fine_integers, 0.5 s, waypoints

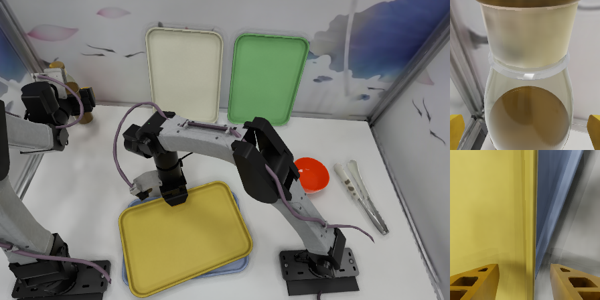R 194 63 35, -20 -7 -98, 93 30 -21, 38. L 492 383 135, 96 14 -26, 15 -99 0, 93. Camera -119 1 707, 57 -11 -82, -7 -99 9
19372,6272,3528,-17743,-24266,2676,3766,49218,38326,13480,-24207,-1792,-18546,9337

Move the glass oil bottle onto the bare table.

19722,6239,3436,-17893,-24448,2439,3776,50163,38268,13466,-24151,-1769,-18634,5163
